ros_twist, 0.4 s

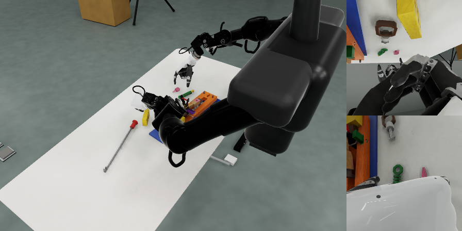R 512 -188 49, -13 66 -74, 92 -20 -34, 87, tips -34 88 226, -23 191 198, -40 120 158, -60 125 150, -80 130 142. L 520 52 108, 21 -86 -47, 97 22 5, 33, tips 36 121 223, 31 170 207, 41 123 159, 61 128 151, 82 134 144. Camera -118 796 841, 43 -62 -65, -82 -57 0

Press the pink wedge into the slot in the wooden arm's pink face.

right_twist: {linear: {x: 0.000, y: 0.000, z: 0.000}, angular: {x: 0.00, y: 0.00, z: 0.00}}
right_gripper: {position: 0.093}
right_thumb: {thumb_x: 0.000, thumb_y: 0.000, thumb_z: 0.000}
right_index: {index_x: 0.000, index_y: 0.000, index_z: 0.000}
right_middle: {middle_x: 0.000, middle_y: 0.000, middle_z: 0.000}
right_ring: {ring_x: 0.000, ring_y: 0.000, ring_z: 0.000}
right_little: {little_x: 0.000, little_y: 0.000, little_z: 0.000}
left_twist: {linear: {x: 0.003, y: -0.001, z: 0.001}, angular: {x: -0.01, y: 0.00, z: -0.01}}
left_gripper: {position: 0.040}
left_thumb: {thumb_x: 0.000, thumb_y: 0.000, thumb_z: 0.000}
left_index: {index_x: 0.000, index_y: 0.000, index_z: 0.000}
left_middle: {middle_x: 0.000, middle_y: 0.000, middle_z: 0.000}
left_ring: {ring_x: 0.000, ring_y: 0.000, ring_z: 0.000}
left_little: {little_x: 0.000, little_y: 0.000, little_z: 0.000}
